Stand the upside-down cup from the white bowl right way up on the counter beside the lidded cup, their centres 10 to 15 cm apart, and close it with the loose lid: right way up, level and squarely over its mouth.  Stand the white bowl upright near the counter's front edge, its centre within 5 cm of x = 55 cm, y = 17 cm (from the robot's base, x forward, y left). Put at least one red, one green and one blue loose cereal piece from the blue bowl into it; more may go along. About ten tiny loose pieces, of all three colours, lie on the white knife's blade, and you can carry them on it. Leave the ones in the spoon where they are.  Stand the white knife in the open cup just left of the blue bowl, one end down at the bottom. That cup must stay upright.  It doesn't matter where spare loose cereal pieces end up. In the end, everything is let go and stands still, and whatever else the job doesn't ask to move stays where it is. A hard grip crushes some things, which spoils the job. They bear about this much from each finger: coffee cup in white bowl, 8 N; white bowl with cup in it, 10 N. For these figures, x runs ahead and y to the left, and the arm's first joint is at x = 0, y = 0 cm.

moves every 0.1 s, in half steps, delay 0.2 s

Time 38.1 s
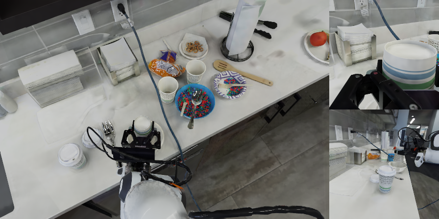C563 R483723351505509599600500495068e513614236

R496506505
R496506505
R496506505
R496506505
R496504505
R496502505
R496500505
R497500503
hold
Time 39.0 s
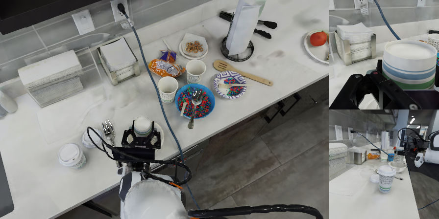C563 R483723351505509599600500495068e513614236

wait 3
R497498495500500503500
R494496492501498508500
R484492484501498521500
R476488475502498533500
R467482465501498543500
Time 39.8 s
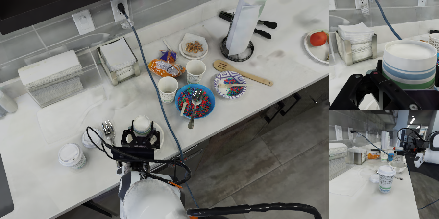C563 R482724351504509599600502495068e512614236

R462478455502500551500
R461472447501500555500
R462470443501498558500
R466470441503498559500
R467472442503498559500
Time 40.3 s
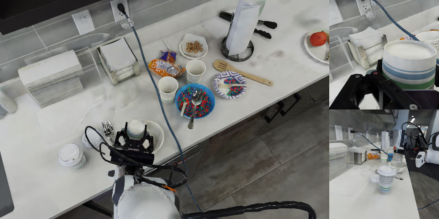C563 R475723347501510600596528496068e511614234

R469476440503500559500
R467476442503500559500
R467476442503500559500
R469476443506500559500
R471476445506500559500
